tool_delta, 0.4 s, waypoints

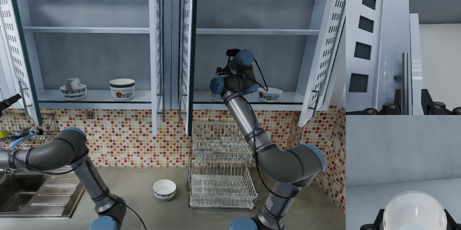R 298 281 1316, -4 43 90, 99 10 -1, 69. L -653 299 941, 88 -47 1, 2 0 -100, 28. Camera 1057, 0 37 93, 100 0 0

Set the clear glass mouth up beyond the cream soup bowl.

R382550375516517530460 L500500500500500500499
